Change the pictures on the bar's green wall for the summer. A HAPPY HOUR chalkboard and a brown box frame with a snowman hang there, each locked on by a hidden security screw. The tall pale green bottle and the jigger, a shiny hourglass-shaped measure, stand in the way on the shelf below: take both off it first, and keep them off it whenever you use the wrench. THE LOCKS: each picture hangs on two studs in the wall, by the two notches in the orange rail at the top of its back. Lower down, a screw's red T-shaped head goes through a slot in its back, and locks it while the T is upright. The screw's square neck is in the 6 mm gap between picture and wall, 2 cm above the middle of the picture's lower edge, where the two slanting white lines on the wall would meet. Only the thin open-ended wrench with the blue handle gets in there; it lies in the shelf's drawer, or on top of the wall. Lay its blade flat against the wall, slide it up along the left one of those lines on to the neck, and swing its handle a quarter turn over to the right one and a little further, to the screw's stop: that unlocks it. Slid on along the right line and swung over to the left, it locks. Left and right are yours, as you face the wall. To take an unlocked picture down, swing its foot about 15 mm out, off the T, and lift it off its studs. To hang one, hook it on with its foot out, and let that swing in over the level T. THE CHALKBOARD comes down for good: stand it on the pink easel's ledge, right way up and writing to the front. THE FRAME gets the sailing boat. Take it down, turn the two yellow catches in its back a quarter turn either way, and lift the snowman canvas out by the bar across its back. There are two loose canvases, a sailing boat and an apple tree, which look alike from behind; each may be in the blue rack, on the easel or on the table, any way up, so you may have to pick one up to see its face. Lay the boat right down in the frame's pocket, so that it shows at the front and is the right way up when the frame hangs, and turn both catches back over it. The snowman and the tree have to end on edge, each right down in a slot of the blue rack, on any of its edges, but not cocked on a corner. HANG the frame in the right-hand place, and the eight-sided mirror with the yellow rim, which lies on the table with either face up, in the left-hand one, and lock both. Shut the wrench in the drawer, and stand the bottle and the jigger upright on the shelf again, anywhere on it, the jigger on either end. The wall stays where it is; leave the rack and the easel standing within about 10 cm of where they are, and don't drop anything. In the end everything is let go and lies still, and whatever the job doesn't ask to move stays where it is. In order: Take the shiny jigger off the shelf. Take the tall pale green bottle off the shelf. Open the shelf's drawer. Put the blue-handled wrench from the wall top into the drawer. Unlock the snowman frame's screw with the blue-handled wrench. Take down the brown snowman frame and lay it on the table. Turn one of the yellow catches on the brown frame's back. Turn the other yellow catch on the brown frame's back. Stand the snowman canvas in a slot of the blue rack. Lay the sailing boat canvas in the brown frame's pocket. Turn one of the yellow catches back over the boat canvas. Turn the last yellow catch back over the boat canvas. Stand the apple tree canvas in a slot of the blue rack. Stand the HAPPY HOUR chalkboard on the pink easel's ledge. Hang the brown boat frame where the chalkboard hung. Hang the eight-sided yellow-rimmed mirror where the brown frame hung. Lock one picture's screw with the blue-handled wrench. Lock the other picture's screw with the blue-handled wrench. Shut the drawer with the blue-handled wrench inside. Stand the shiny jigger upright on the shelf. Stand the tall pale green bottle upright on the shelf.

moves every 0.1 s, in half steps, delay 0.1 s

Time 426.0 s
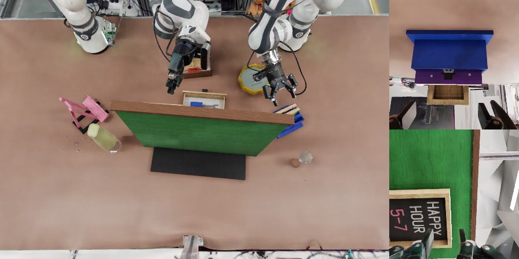C570 R473668345470500405500400500038e426640502 L595732362539542418590500543085e601595450

R496502500
R496502500
R496502500
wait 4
R494500482
R488500464502498500500
R484500450
